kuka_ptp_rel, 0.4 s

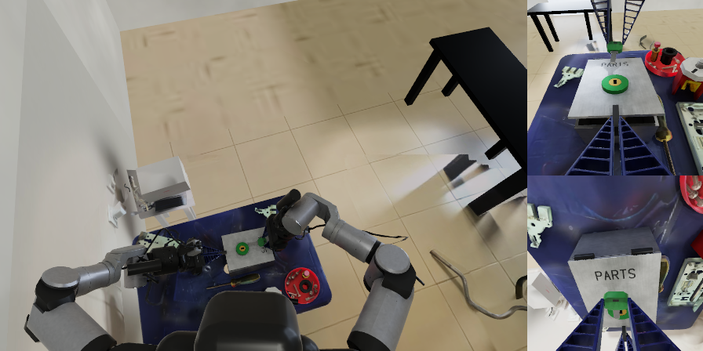R joints -72 -48 68 -86 -90 64 40, 397 -56 146, -1 30 -95, -98 -17 -5, 29. L joints -57 69 -97 -91 27 -32 62, 355 105 129, 26 -88 -41, -96 -28 -1, 8. Camera 73 -40 1272, 46 0 -89, 1 -100 1

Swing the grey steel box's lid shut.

R: PTP_REL {A1 0.45, A2 0.84, A3 0.25, A4 1.15, A5 0.13, A6 -0.41, A7 -0.43}
R: GRIP(0.0)
L: PTP_REL {A1 0.56, A2 -0.61, A3 -0.09, A4 1.52, A5 -0.10, A6 -1.26, A7 0.02}
L: GRIP(0.0)
